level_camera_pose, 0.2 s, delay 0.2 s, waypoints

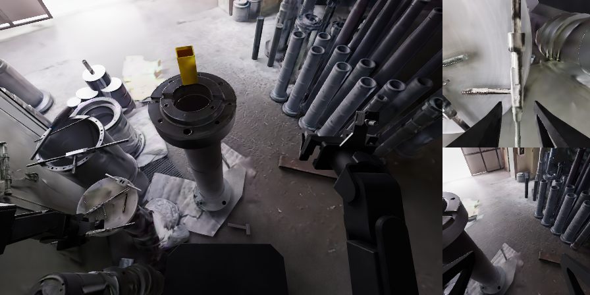R 245 384 262, -1 37 93, 100 4 -1, 99. L -484 769 85, -1 100 -1, 22 -1 -98, 37. Base. Camera 784, 0 86 50, 100 0 0
R561596315499537593600504499099 L379692271499600499522499402037 B500500500

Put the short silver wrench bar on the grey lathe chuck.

L379692271499600500523501403000
